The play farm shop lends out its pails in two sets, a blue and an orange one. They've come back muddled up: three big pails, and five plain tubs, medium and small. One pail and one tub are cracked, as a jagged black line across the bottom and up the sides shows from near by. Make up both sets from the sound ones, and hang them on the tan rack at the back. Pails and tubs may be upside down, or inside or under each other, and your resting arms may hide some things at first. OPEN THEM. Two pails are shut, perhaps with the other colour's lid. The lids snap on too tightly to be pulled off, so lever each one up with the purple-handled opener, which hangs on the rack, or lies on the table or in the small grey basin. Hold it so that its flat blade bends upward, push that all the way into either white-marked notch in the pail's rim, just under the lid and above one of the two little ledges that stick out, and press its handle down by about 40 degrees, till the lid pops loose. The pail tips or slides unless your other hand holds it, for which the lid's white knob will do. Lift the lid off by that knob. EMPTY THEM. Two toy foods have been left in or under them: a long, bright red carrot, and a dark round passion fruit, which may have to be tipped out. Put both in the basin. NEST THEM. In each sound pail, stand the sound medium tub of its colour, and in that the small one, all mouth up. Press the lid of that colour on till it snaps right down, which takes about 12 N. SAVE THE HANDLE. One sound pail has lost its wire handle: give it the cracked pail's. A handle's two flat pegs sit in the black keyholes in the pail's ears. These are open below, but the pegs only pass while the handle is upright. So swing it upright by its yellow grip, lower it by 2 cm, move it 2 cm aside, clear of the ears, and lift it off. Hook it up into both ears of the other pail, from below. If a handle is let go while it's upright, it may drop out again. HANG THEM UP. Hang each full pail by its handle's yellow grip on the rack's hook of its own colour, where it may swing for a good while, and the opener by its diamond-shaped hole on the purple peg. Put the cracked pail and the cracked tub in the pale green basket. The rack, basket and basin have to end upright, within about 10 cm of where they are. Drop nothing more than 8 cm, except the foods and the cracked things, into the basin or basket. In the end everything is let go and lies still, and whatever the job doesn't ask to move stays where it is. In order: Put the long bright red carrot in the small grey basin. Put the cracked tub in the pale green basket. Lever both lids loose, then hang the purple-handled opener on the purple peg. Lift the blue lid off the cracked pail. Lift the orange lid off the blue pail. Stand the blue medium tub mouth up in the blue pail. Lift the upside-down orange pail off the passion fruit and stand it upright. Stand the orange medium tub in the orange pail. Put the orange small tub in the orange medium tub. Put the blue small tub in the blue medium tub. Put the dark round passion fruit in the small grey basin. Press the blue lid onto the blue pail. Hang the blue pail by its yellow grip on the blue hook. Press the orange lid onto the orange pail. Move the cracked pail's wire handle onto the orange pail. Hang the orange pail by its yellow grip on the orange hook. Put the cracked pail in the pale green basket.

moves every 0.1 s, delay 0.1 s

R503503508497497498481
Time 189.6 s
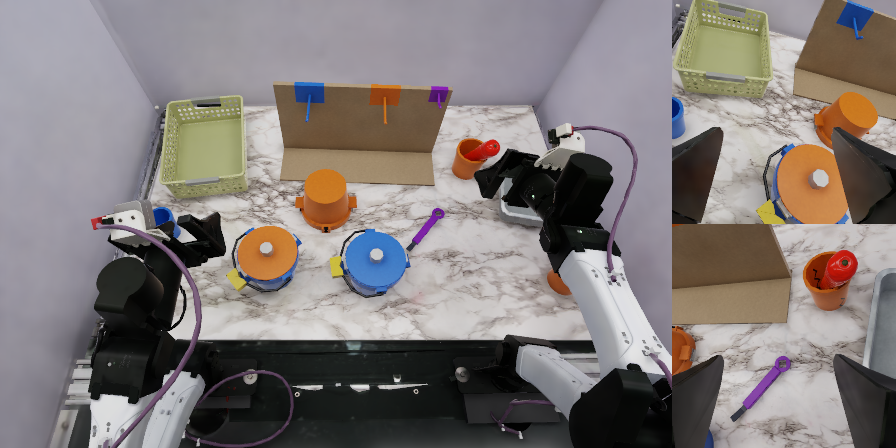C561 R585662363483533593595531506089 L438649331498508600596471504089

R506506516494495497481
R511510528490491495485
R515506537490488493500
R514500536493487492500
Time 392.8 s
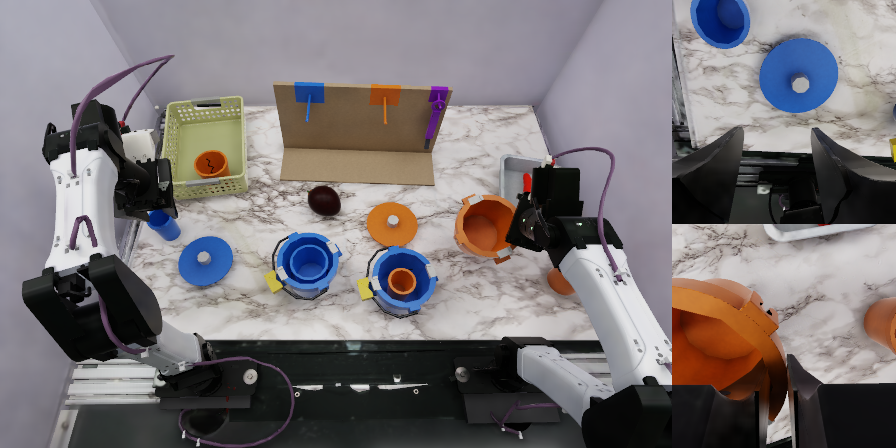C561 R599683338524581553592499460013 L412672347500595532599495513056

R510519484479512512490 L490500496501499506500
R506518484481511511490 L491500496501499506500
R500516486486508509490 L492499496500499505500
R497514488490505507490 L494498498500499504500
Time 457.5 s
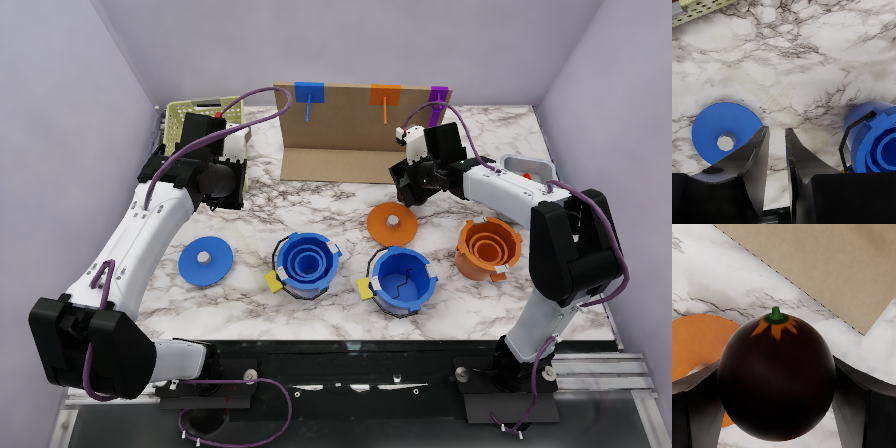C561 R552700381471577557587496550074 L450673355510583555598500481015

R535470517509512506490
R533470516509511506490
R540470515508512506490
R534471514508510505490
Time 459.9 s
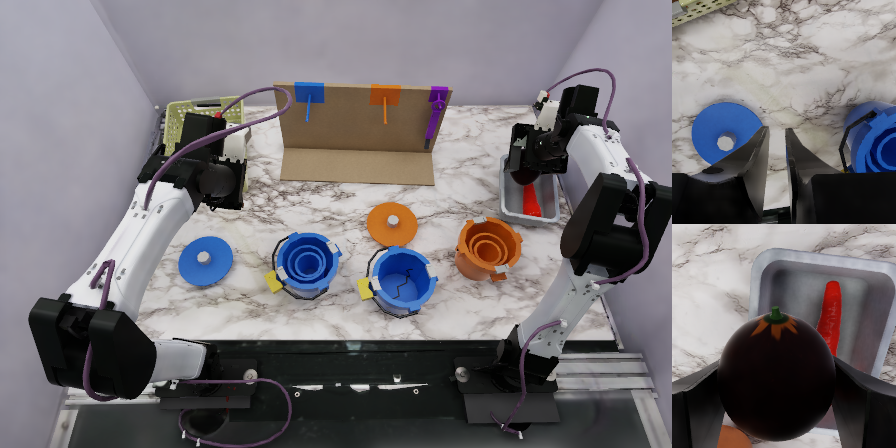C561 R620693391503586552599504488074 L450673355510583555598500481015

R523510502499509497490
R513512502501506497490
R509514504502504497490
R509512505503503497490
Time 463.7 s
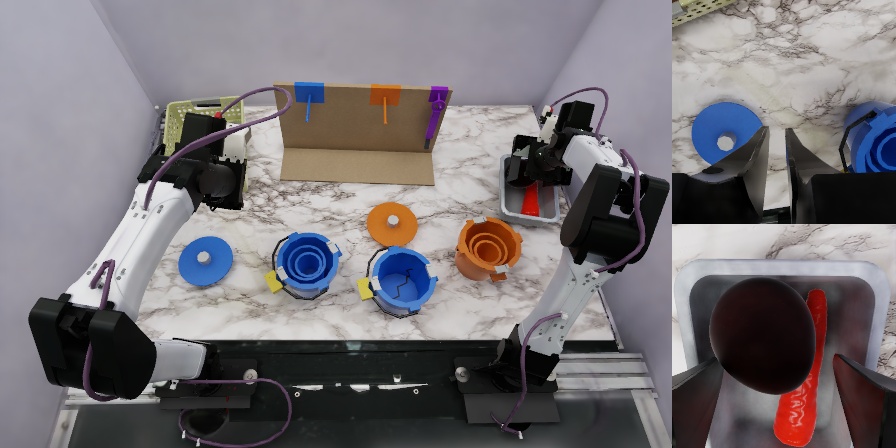C561 R625705391510586550598501480088 L450673355510583555598500481015

hold
hold
hold
hold
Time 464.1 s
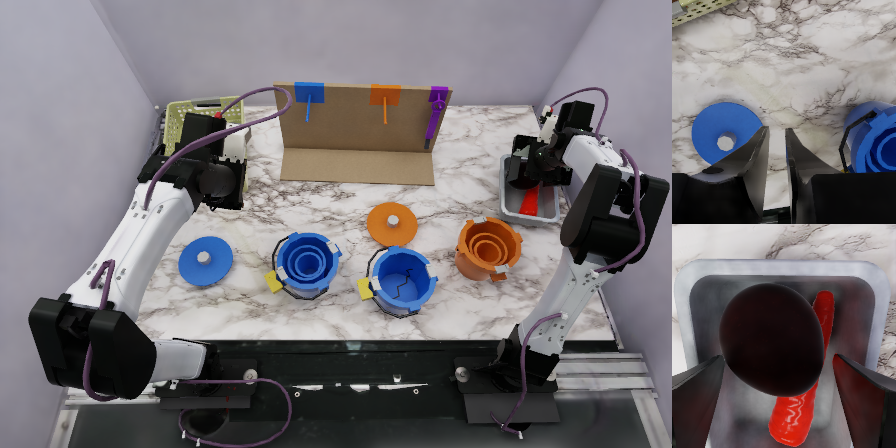C561 R625705391510586550598501480088 L450673355510583555598500481015

hold
R499493499 L494507496497503501540
R499486499 L488515492494506503540
R499476499 L480525486490510504534
R499467500 L476534480486514505506
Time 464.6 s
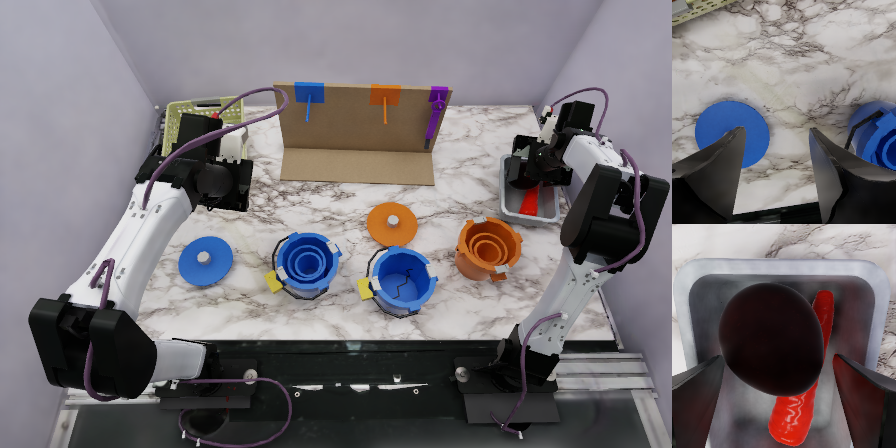C561 R625705391510586549598501480088 L446675355509584554598502481055

R500460501 L477537477485516505500
R491457500501498500500 L477539476484518505500
R482456497500496500500 L478541475483520504500
R475455495500494500500 L478541476483520504500
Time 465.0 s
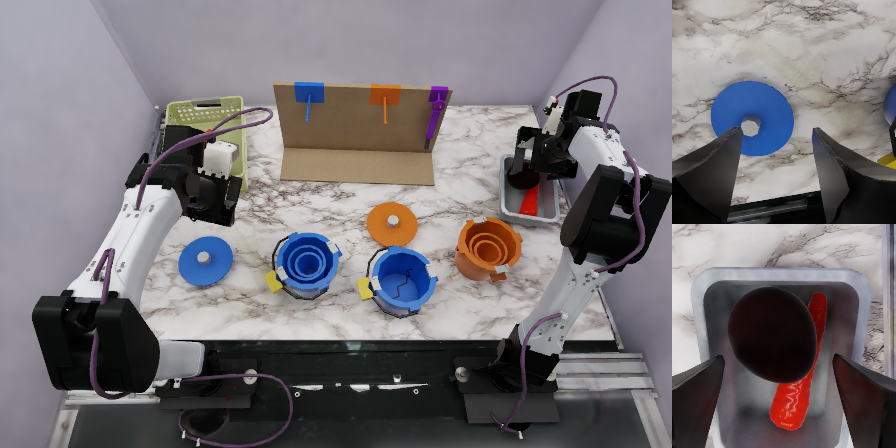C561 R626698392509587549598501480088 L437684349509590543596504471058

R465453496501492500500 L479540476483520503500
R456453497502489500500 L480538476484520503500
R451455497502488500500 L480537476484519502500
R461463496501490500500 L486529480487516501500
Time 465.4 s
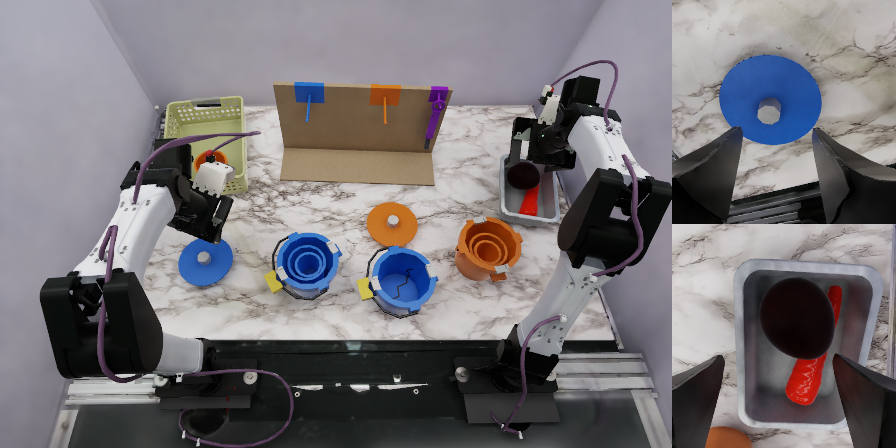C561 R616689392506587550599501487088 L429694344508595530591505459058

R461464496501491500500 L492523483489514500500
R461465495501491500500 L497518486491512499500
R454463495501489500500 L497517487491511499500
R461465495502491500500 L499515487491508499500
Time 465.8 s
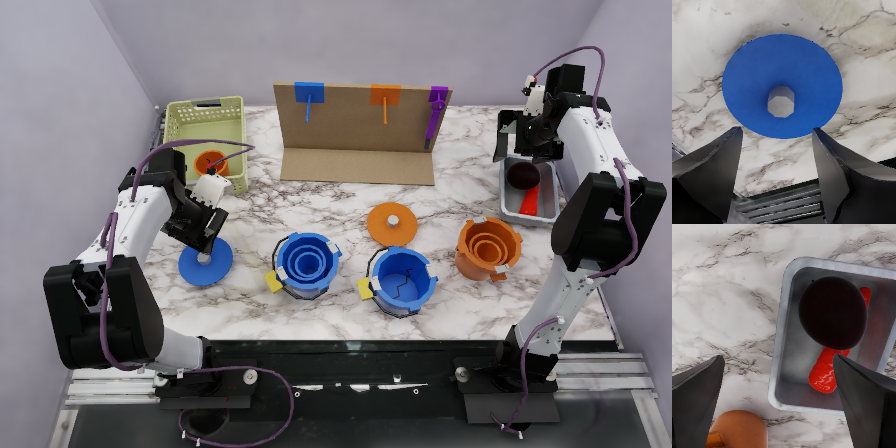C561 R606684392501587549600501495088 L425698342508597524587505451058

R462466495502491500500 L501513489492506498500
R466470494502492500500 L503510489493505498500
R468472494502493500500 L504508490493504498500
R469474494502493500500 L504508490493504498500
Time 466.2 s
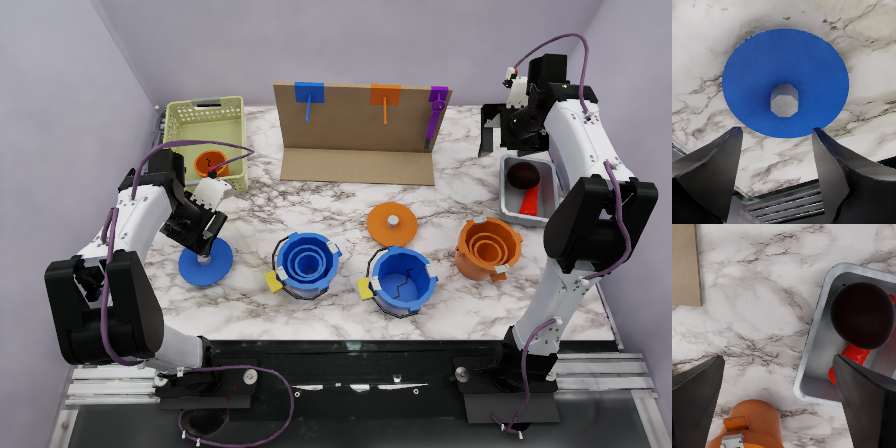C561 R597679392498587549600501503088 L424699342508597522586505449058

R471475494502494500500 L504509489493503497500
R477475494502495500500 L504507491494503498500
R483476495503497500500 L504504494497502498500
R486480495503497500500 L503501496
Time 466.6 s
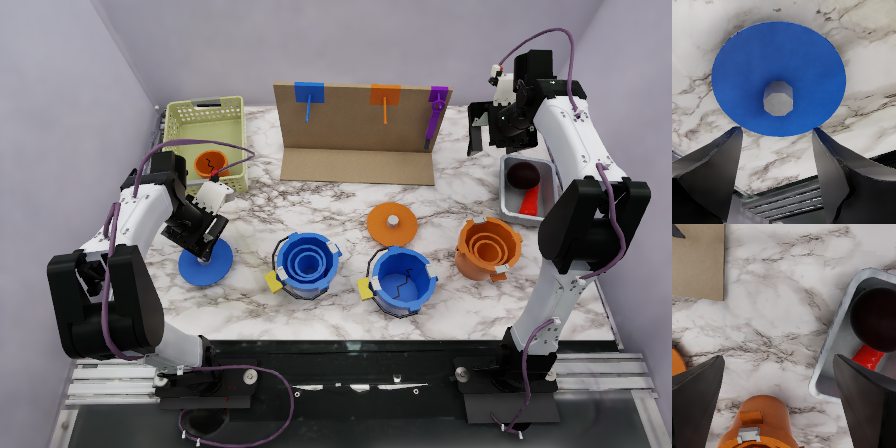C561 R591677392495587549600501508088 L425701339509598517584501447058

R486484495502497500500 L502501498
R485486495502497500500
R484487495502496500500
R484489495502496500500
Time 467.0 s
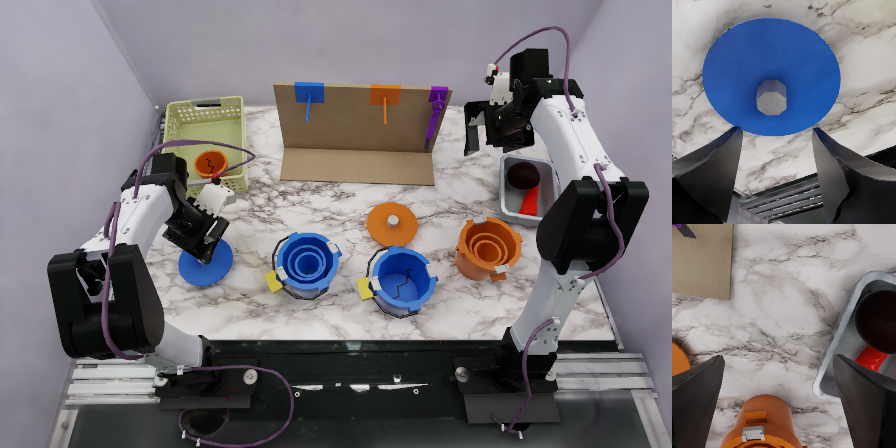C561 R588677392494587549599501510088 L425701339511598516584500446058

R487489495502497500500
R490489495502498500500
R492489495502498500500
R493489495502498500500 L500499502
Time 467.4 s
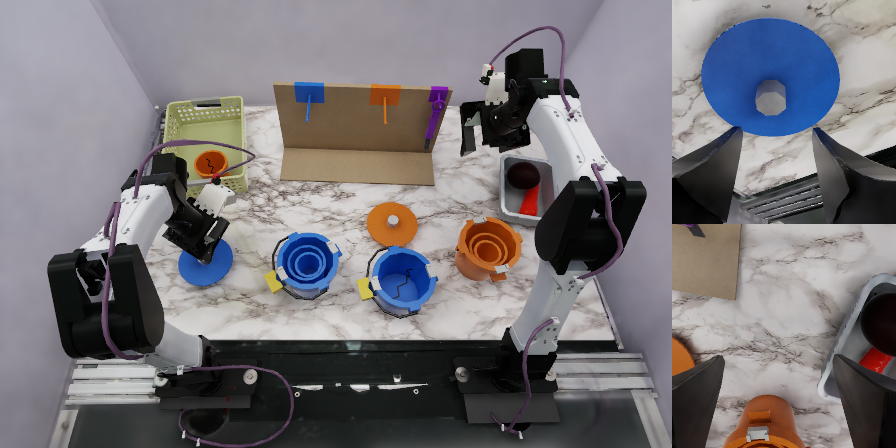C561 R587677392493587549599501511088 L425701338511598516584499446058

R493489495502498500500 L500499502
R493489495502498500500 L500499502
R494490495 L499499502
R495493496 L499499502
R498499497 L500499502
R500504498 L500499502
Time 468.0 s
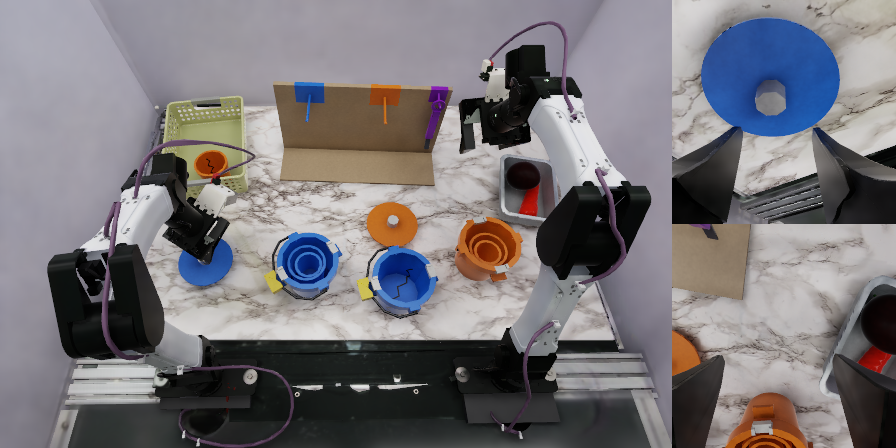C561 R585673391493585552599501513088 L425701338511598516584499446058

R501506499 L500499502
R501504500 L499499502
R501503500 L499499501
R501503500
R501503500
R501503500
R501503500
R501502501
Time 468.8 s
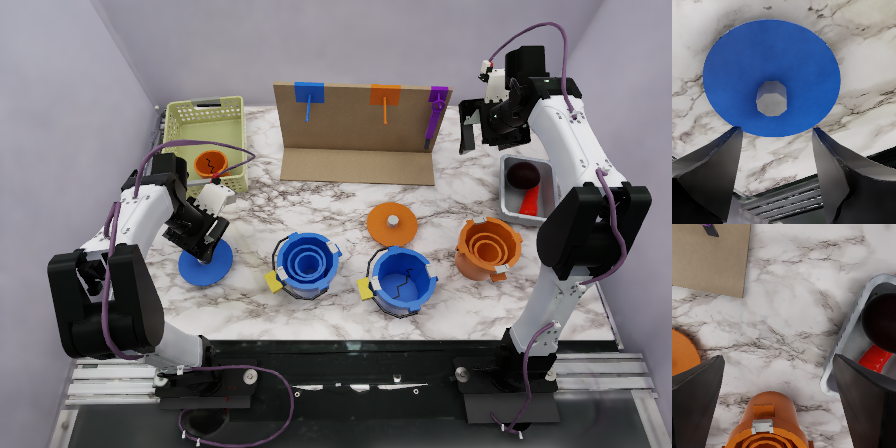C561 R585673391493586551599501513088 L425701339511598516584500446058

R501502501
R500502501
R500502501
R500502502
R500502502
R500502502
hold
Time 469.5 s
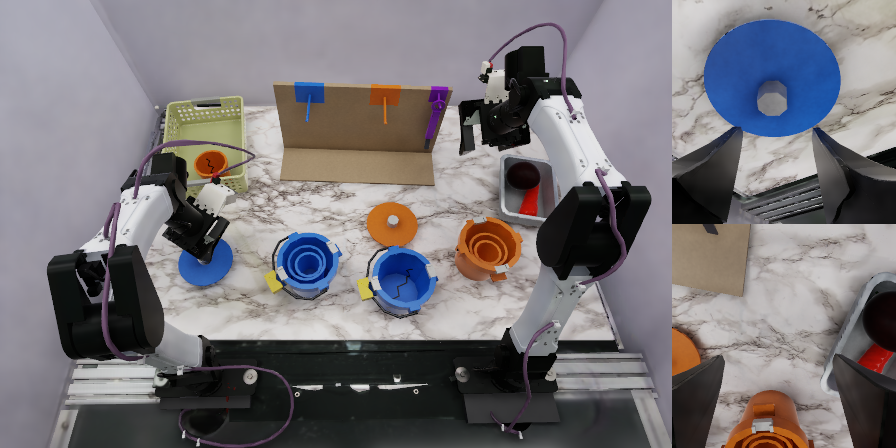C561 R585674391493586550599501513088 L425701339511598516584500446058

hold
R500498501
R500497501
R500497501
R500497501 L499508501
R500497501 L499515502
R500497501 L499516502
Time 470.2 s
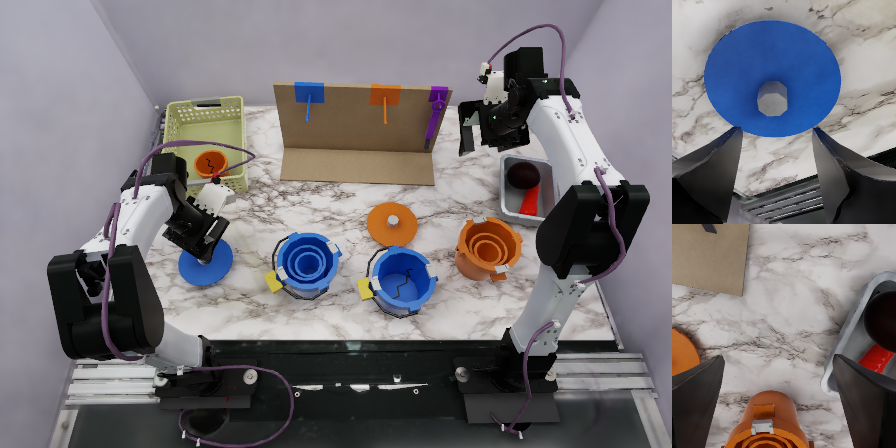C561 R585675391493586550599501513088 L425701339511598517584500446058

R500497501 L498518503
R500498501 L498519504
L498521503
L499521501
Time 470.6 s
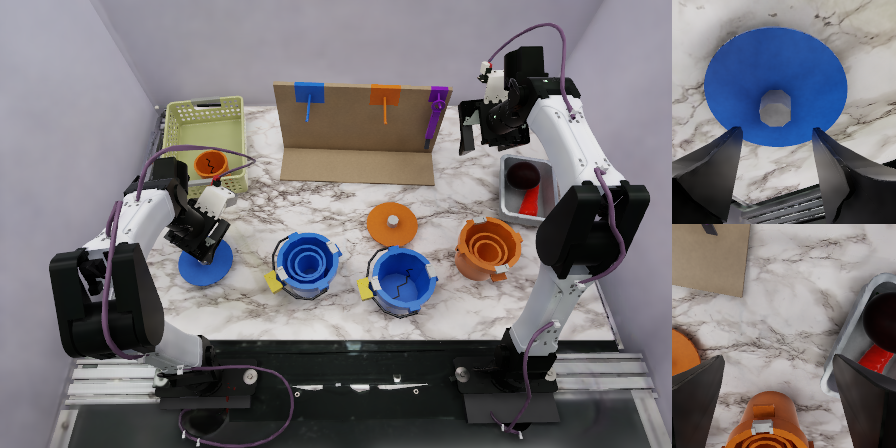C561 R585674391493586550599501513088 L425705340510598518584501446058

L499518501
L499515502
L499515501
L500516500
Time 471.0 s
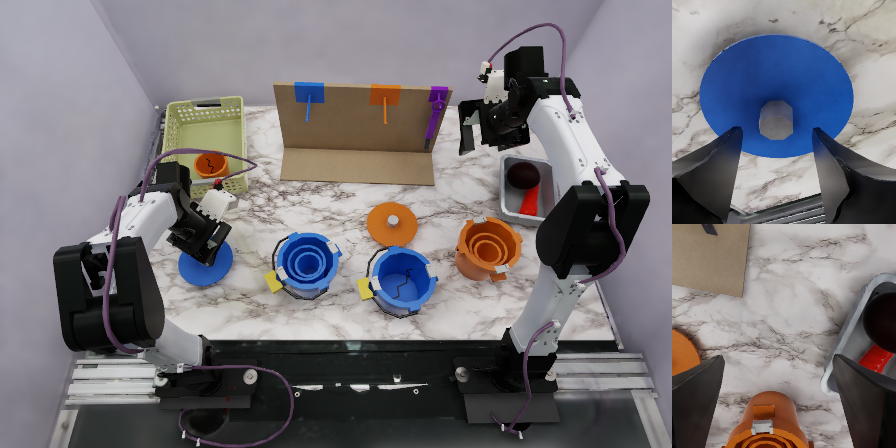C561 R585674391493586550599501513088 L425708340510598519584501446058

L500516499497500499500
L500513499497500499500
L500510499
L500508499
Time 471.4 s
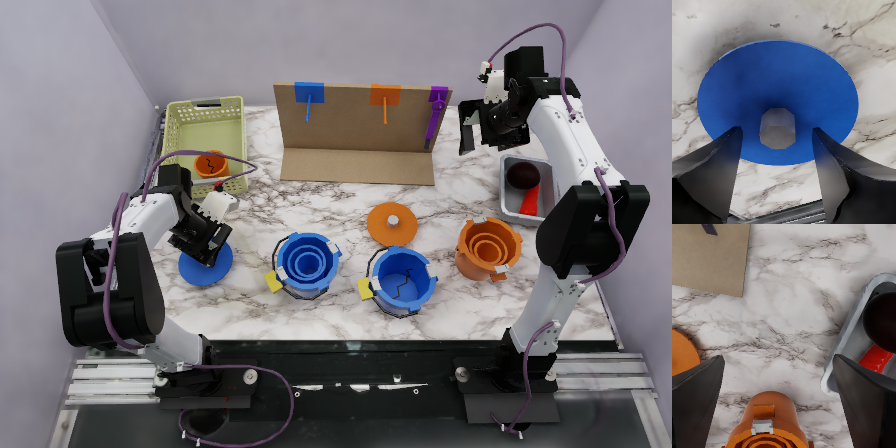C561 R585674391493586550599501513088 L424710340510598518584501446058

L501508498
L501508498
L501507498
L501505498
